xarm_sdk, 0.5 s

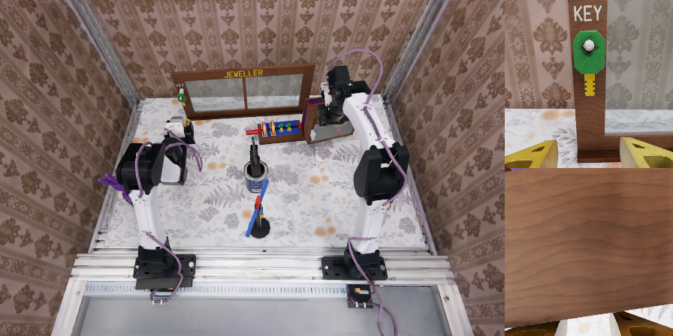R 466 -246 181, 37 3 -93, 12 -99 2, 23. L 520 299 125, 100 6 5, 6 -100 1, 35. Camera -172 -22 947, 50 4 -86, 2 -100 -4
right.set_servo_cartesian([465.9, -246.3, 181.4, 178.9, -21.8, 7.4])
right.set_gripper_position(213)
left.set_servo_cartesian([519.7, 298.6, 124.8, 8.0, -87.2, 175.1])
left.set_gripper_position(317)

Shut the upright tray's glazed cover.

right.set_servo_cartesian([469.3, -239.8, 164.3, 180.3, -19.8, 7.6])
right.set_gripper_position(215)
left.set_servo_cartesian([519.7, 298.5, 124.8, 5.9, -87.2, 177.2])
left.set_gripper_position(307)
